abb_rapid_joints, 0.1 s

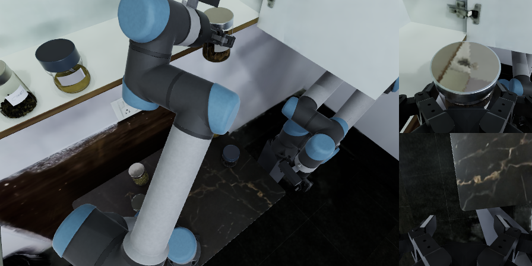R joints -152 -120 127 -98 -90 14, -134 -109 238, 1 1 -100, 97 -25 0, 85. L joints -208 -106 63 -102 -93 2, 233 7 787, 17 -80 -57, -98 -21 0, 77. Camera -127 409 1151, 39 -37 -84, -69 -72 0
T_ROB_R: MoveAbsJ [-151.6,-120.5,127.5,-97.6,-90.2,14.4], vmax, fine, tool0;
T_ROB_R: g_MoveTo 85.0;
T_ROB_L: MoveAbsJ [-207.6,-106.0,62.7,-101.6,-93.1,2.2], vmax, fine, tool0;
T_ROB_L: g_MoveTo 76.8;

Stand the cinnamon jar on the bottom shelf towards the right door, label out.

T_ROB_L: MoveAbsJ [-207.3,-105.7,62.4,-101.8,-93.1,2.2], vmax, fine, tool0;
T_ROB_L: g_MoveTo 36.8;
